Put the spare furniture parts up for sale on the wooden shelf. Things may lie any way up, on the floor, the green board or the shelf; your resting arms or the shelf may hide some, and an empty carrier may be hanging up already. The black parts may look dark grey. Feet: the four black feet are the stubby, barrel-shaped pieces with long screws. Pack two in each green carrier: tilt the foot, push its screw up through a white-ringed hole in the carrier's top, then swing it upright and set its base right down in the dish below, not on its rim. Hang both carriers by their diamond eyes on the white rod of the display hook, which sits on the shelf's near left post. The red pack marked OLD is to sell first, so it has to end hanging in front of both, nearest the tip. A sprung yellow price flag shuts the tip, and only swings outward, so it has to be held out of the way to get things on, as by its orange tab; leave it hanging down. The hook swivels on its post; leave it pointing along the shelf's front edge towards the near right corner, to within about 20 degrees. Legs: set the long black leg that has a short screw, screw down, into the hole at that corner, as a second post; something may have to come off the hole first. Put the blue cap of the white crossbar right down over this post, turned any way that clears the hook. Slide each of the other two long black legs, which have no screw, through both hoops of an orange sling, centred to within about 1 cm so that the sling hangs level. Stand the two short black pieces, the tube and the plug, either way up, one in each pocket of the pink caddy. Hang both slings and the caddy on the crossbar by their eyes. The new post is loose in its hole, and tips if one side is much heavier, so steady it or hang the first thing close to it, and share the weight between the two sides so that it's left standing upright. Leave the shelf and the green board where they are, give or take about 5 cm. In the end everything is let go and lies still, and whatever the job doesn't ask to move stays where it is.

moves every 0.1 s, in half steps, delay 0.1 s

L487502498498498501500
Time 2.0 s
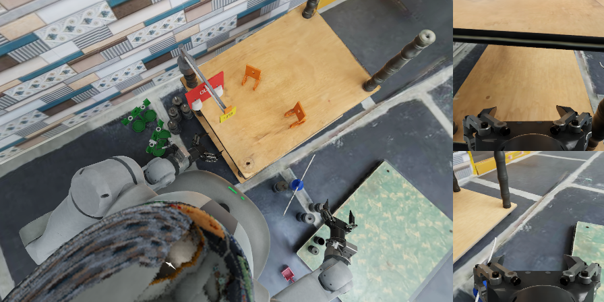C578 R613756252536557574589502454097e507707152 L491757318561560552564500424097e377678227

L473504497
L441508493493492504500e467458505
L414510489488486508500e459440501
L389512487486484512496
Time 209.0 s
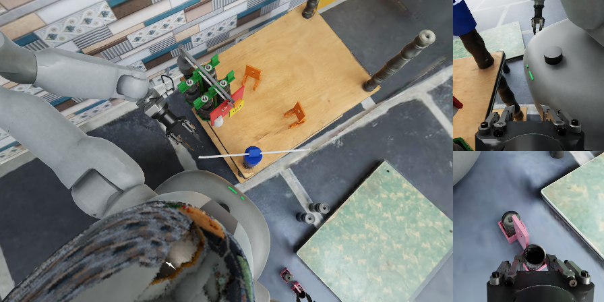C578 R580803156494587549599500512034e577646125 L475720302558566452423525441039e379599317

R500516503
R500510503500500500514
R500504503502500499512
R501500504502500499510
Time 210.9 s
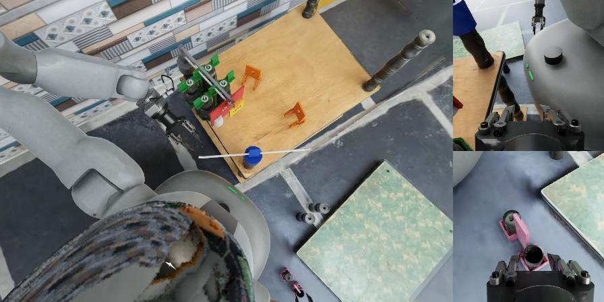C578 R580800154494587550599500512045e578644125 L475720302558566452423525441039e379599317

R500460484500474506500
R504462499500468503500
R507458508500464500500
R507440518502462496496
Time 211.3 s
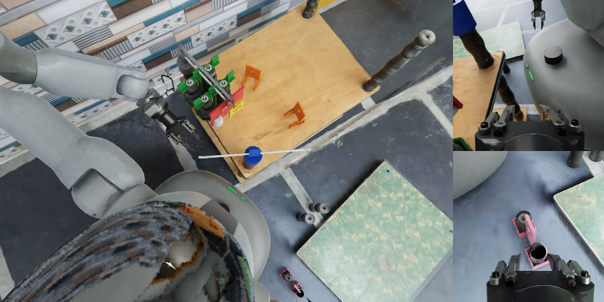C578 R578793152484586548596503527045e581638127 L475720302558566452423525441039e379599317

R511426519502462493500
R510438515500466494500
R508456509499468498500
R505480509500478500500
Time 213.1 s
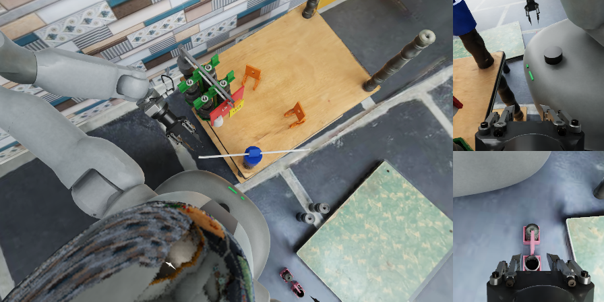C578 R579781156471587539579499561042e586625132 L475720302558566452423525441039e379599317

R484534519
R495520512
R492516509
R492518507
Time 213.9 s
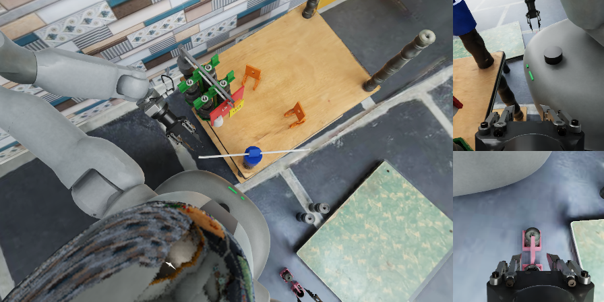C578 R576790161470587539579500561042e583634129 L475720302558566452423525441039e379599317

R494516508
R494512505
R495506504500500500460
R497502500500500500460
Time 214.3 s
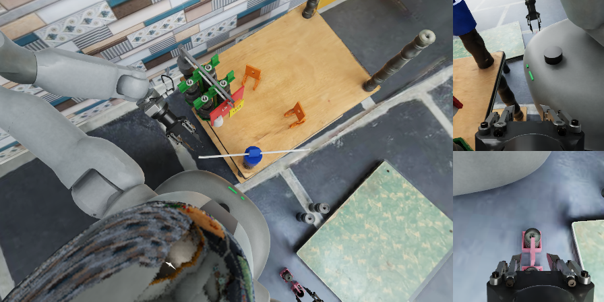C578 R575792162470587539579500561036e582636128 L475720302558566452423525441039e379599317

R496500501501500502469
R496500501501500502488
R497502503500500500495
R497502503500500500495
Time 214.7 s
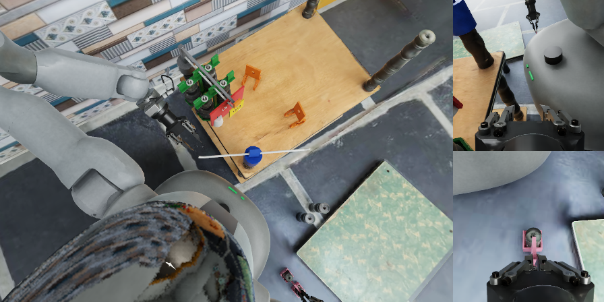C578 R576792162470587539579500562006e582637128 L475720302558566452423525441039e379599317

R497500503501500502495
R497500503
R497500503
R494500502
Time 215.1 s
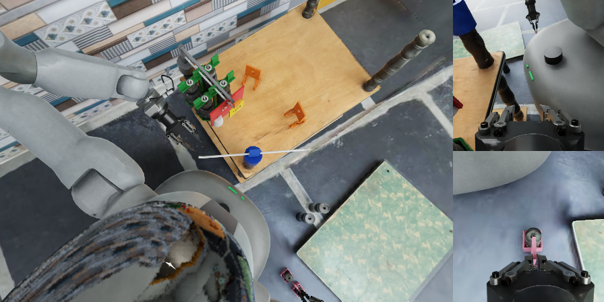C578 R576792162470587539579500562006e582637128 L475720302558566452423525441039e379599317

R494502502
R496502501
R497500503
R497500503
R496500501
R496500501
R497500503
R497500503
R496500501
R496500501
R497490503
R497480503
R499462508500504497495
R499452514500508497495
R496434532502510499495
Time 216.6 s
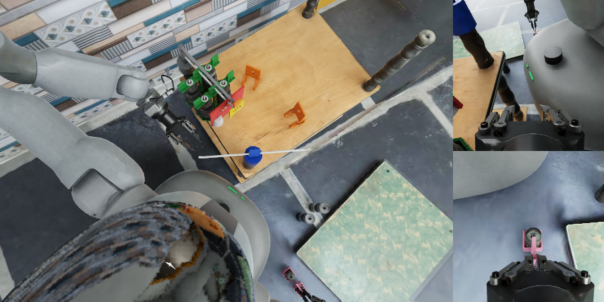C578 R576788164472587541580498560006e583632129 L475720302558566452423525441039e379599317

R500424550502512496495
R501418562502512496495
R498418568502512499495
R500420574503512500495
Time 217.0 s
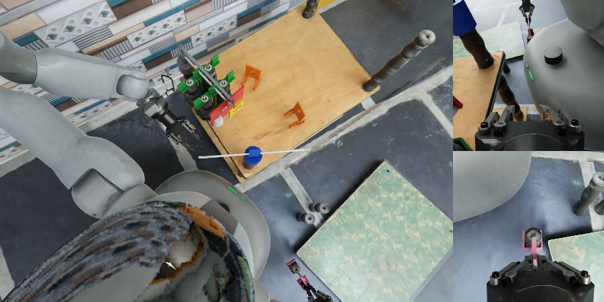C578 R578772175479587545586494551006e588615137 L475720302558566452423525441039e379599317

R503420577504512499495
R501424581504512499495
R499428582504512499495
R497432589506512500495
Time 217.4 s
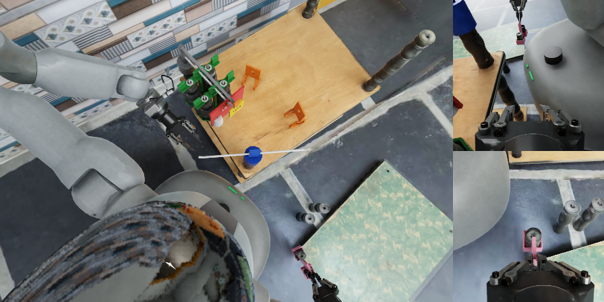C578 R579757191485586548590492542006e589601144 L475720302558566452423525441039e379599317

R497434592507514502495
R495438596507514502495
R492442599507514505495
R488446603508514506495
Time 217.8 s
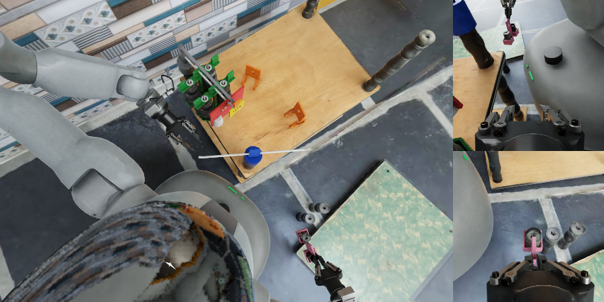C578 R580746207489585552594492532006e587593147 L475720302558566452423525441039e379599317

R488448603510514505495
R485446602510514505495
R484444604508514506495
R484440604507512505495
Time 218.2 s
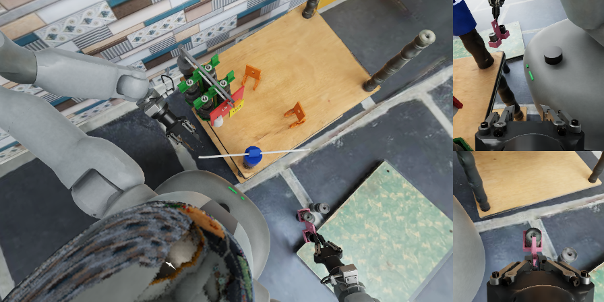C578 R578734229493582557598495519006e585591145 L475720302558566452423525441039e379599317

R482436602507510505495
R484430598505508506495
R484424595504506505495
R487420590504504502495
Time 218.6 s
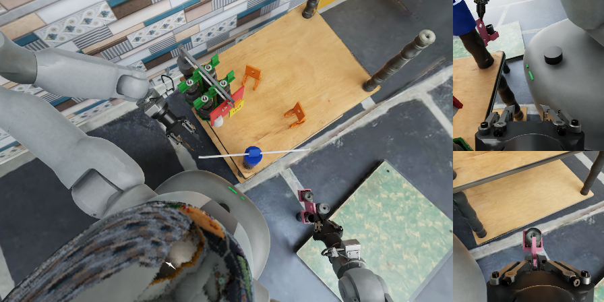C578 R576722247495581558599499510006e584594142 L475720302558566452423525441039e379599317

R488420584503502500495
R492426573
R493428569503502500495
R494426566e512458548
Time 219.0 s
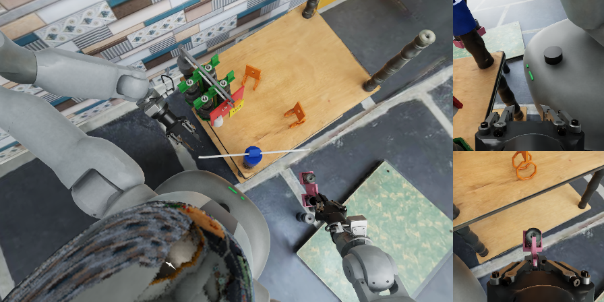C578 R574710260496581558600499508006e585598141 L475720302558566452423525441039e379599317

R495418571502500499495e502420570
R500416568495500494495
R499412569493500495495
R496410569495498497495
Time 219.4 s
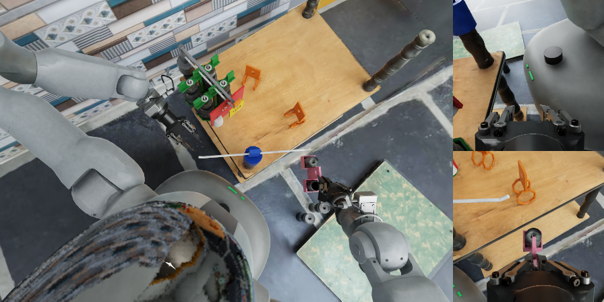C578 R572693274496583556600502505006e585584154 L475720302558566452423525441039e379599317

R496414566495498497495e451398579
R494432555493498495495e440400575
R498448541493498492495
R494472524495500497495
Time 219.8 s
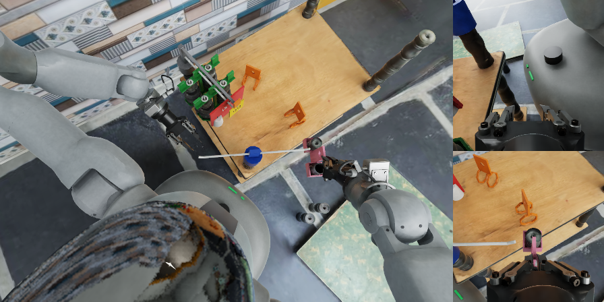C578 R570678285496586552600501506006e578568167 L475720302558566452423525441039e379599317

R493484516e456452538
R495496507e462462527
R507502499
R504502499
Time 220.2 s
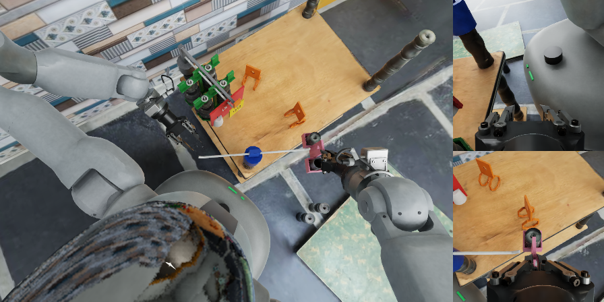C578 R568675288497586550600500506006e571560173 L475720302558566452423525441039e379599317

hold
hold
R493500501
R484502500
R477502501e469474519
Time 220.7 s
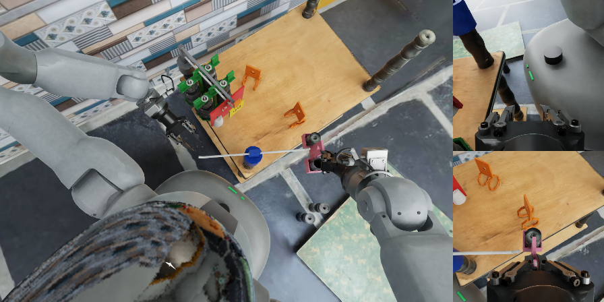C578 R568675288497587550600500505006e570560174 L475720302558566452423525441039e379599317

R474500501e461468523
R480504496
R483506496
R486504499
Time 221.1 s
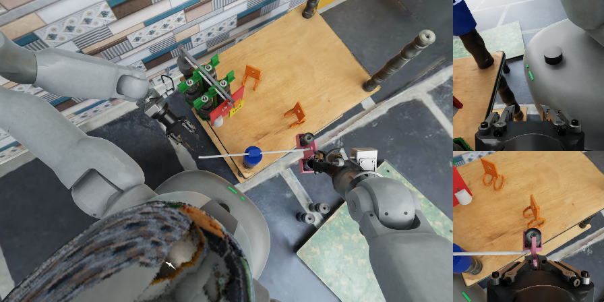C578 R563675288497587550600500505006e565556177 L475720302558566452423525441039e379599317

R486502502e476484515
R486504502e473482518
R489508496
R492506497
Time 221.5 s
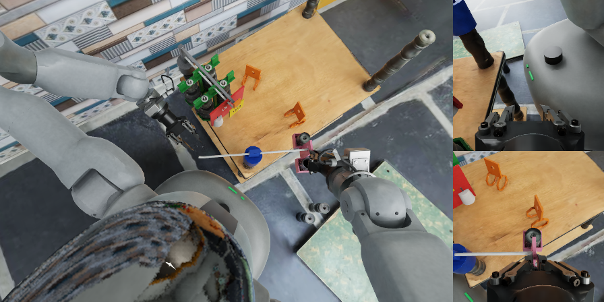C578 R560676288497586550600500506006e562553179 L475720302558566452423525441039e379599317

hold
hold
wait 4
R487504500
R475508498500498500495
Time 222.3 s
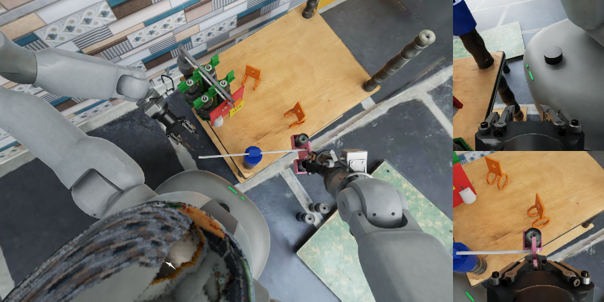C578 R559677288497586550600500505006e561553180 L475720302558566452423525441039e379599317

R458506494
R448504495
R444502496
R445502494
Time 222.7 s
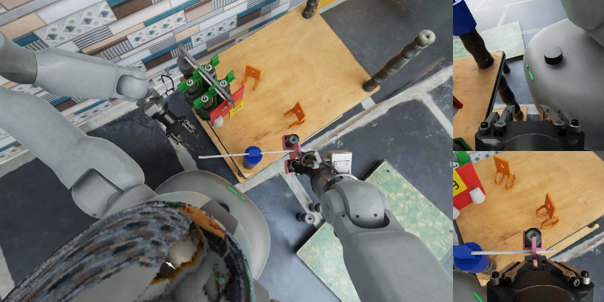C578 R551677287497586550600500505006e559551181 L475720302558566452423525441039e379599317

R448502495
R454502495
R465502496
R472502498e510504502
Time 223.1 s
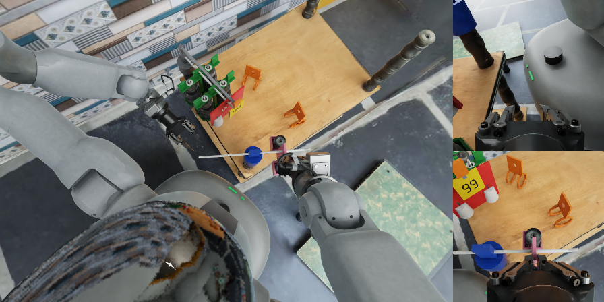C578 R541677287497586550600500506006e555549183 L475720302558566452423525441039e379599317

R475502498e517508501
R473502497
R480502498
R483502499
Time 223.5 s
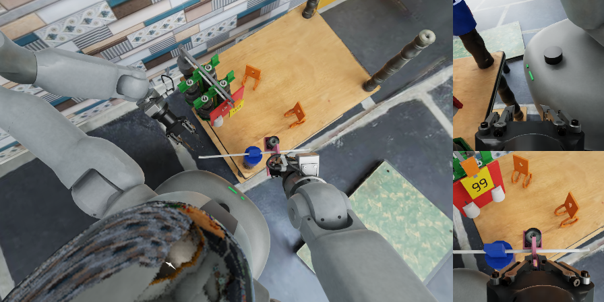C578 R537678286497586550600500506006e556550184 L475720302558566452423525441039e379599317

R487502498e514506501
R490506498e521510503
R486508499
R489506499
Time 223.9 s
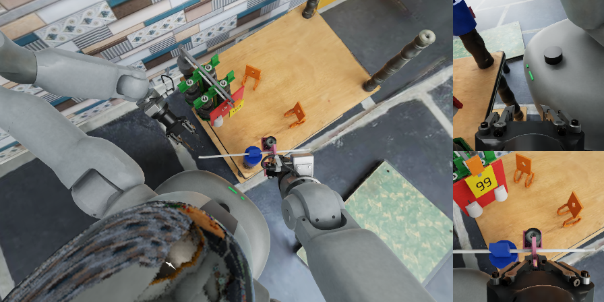C578 R535678286497586550600500506006e557550185 L475720302558566452423525441039e379599317

R496504498500500500516
R499502498500500500516e513506500
R499502498500500500513e513506500
R497502500498498501505
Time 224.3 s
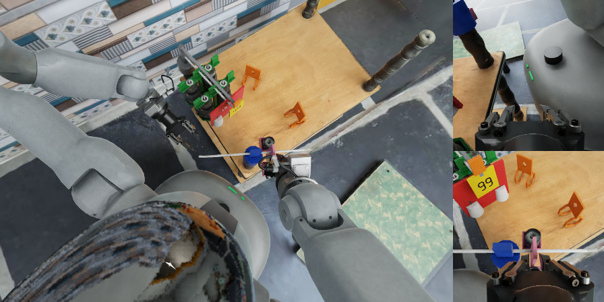C578 R534679286498586551600499506018e558551186 L475720302558566452423525441039e379599317

hold
hold
hold
hold
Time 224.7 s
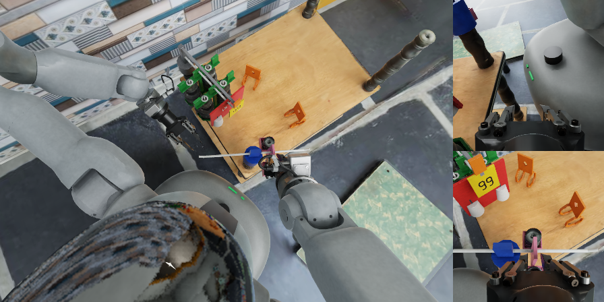C578 R534679286497586550600500507020e559551185 L475720302558566452423525441039e380598316

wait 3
R501488492 L497486503
R501474483 L495472507
R503462479 L487442516502496499500
R502458475503498500500 L483418520502494499500
R504470480504486499500 L477396528503492500500
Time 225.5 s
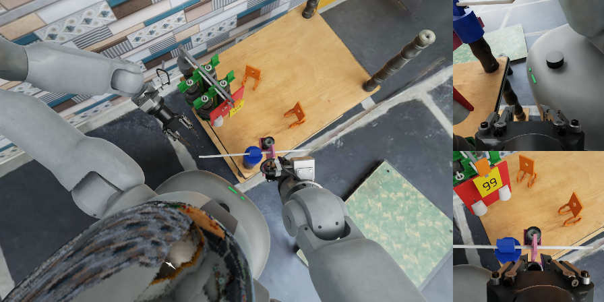C578 R534673283497587550600499508020e558552177 L474711304559566453424525440039e381590312

R507484489503478497500 L476380531503490500500e503408405
R515492487503472497500 L479376539504486502500e498420391
R524494488506468498500 L484376543504484499500
R532500485506468498500e526530457 L492384549504482499500
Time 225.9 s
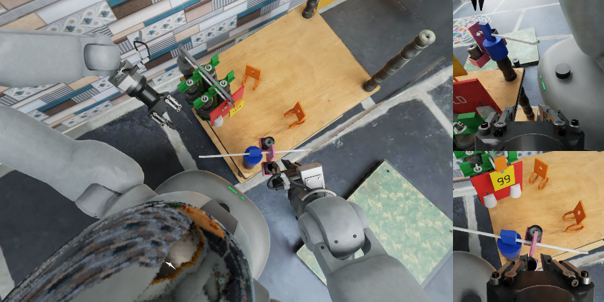C578 R536670279490586551596495528020e564557167 L470686311563566460430526433039e383571294

R537502484506468498500e508520464 L501388557506478500500e500466413
R551510480505470496500 L515408558506480500500e485492439
R555512482505470496500 L528422560506482500500
R561518479507468496505e525534471 L545440564503484503500
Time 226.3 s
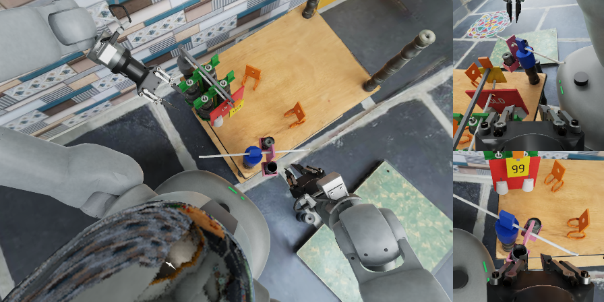C578 R544671276480585550585490552020e570565159 L472665322569567471441528424039e384564280

R568520478507466496505e525534474 L557452572501484504500e488518526
R583532468506466492509 L575470581500484506500e491526557
R592536469511464491507 L590476589501484504500
R597546459512464490510 L584492592501486507500
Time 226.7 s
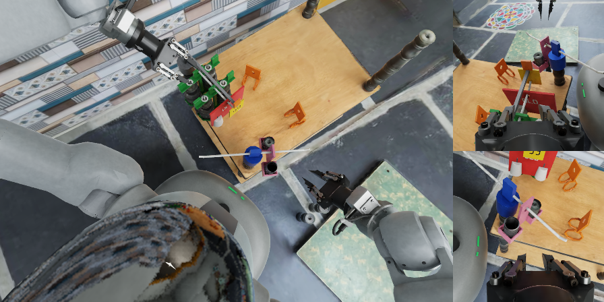C578 R558676270471583547565481573028e576573153 L485657338569569480451525417039e385565287

R604552453515464487507 L577504590499488508500
R597556444518468487509e528594437 L564512584496492511500
R588560440520472486507e517606425 L552514579498494513500e555514579
R568558444524476485510 L541522578496494514500e557516575
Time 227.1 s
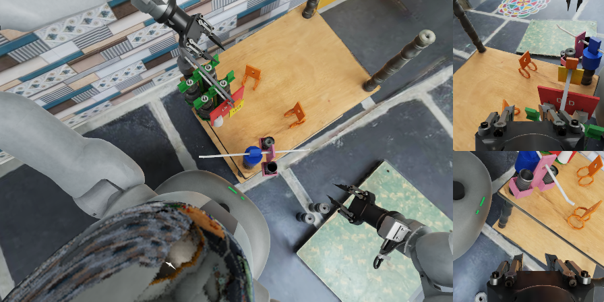C578 R579687259468582548538465585038e581587144 L499658355565574484456520413039e398565304

R557560443523482483507 L537528574495496515500
R540566445520486483509 L535542565494498518500
R533572443516488481506 L534548555496498517500
R523576446511488480509 L537566537496498517500
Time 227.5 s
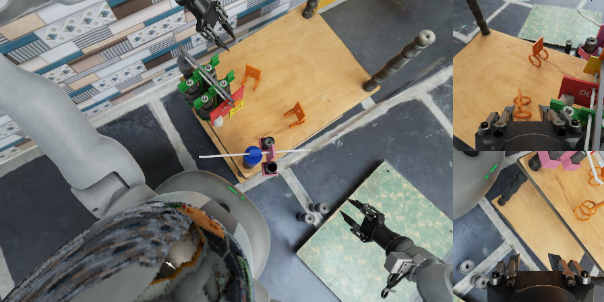C578 R591699249473578557518446582048e579598132 L507666368556581482456511411039e412568318

R517578449509488477507 L538578523494500518500
R508586457504486470510 L538576507495500515500e562530544
R500598463498486467507 L534566500496500511500e544532536
R492608478493484461510 L527546495
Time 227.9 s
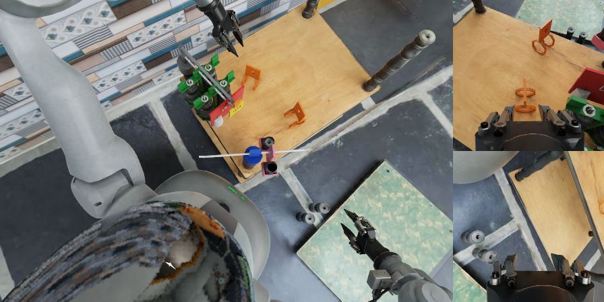C578 R597716240486580558496441580058e577601130 L514681372547586479455502411039e427572327

R488620486486482456507 L519532494498500504500
R479616500482482460509 L509514498
R481610508480484462507 L504504499
R485596523482486463500
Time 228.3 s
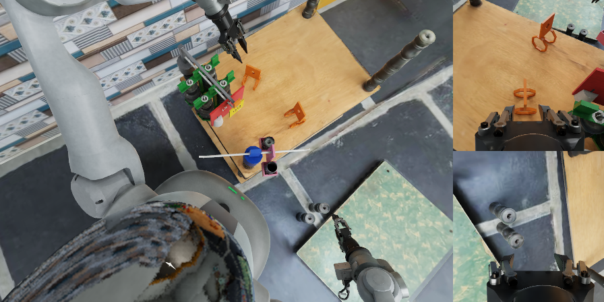C578 R599737235505587548471455585067e582612130 L517687371545587478455500411039e431575330

R484592527484488466500
R489590533485490471500
R492596528482492473500
R498588528485492476500
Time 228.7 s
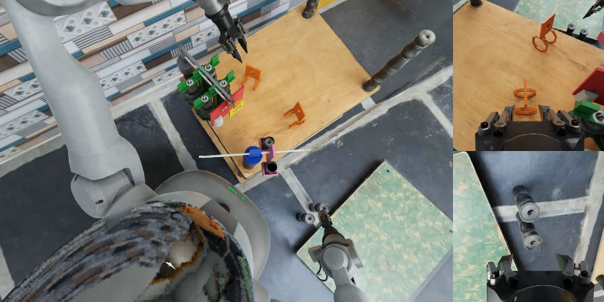C578 R600756238528589536453480586072e584644132 L517687371545587478455500411039e431575330

R498582528486492480500
R501560520488496486500
R499540514495498494500
R501518507
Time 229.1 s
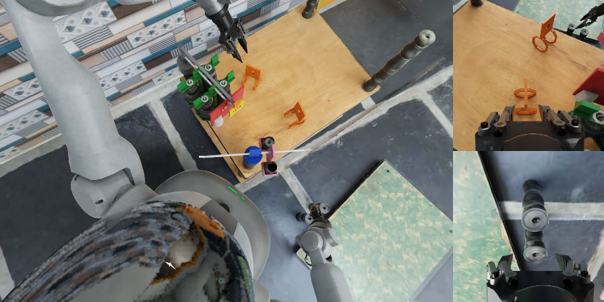C578 R603772243542586528447498585072e580668139 L517687371545587478455500411039e431575330

R498508501
hold
hold
hold
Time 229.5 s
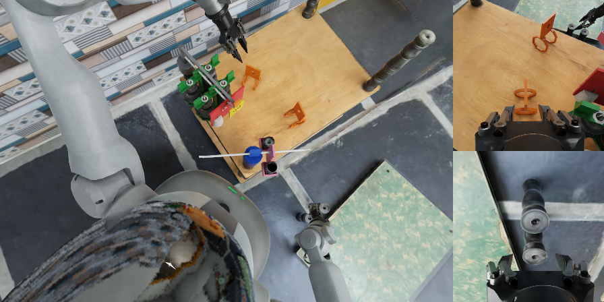C578 R603773243542586528446499584072e579671140 L517687371545587478455500411039e431575330

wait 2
R508520506 L512520495
R515536511 L522536489
R515542508 L521540485
R511534507 L517532486
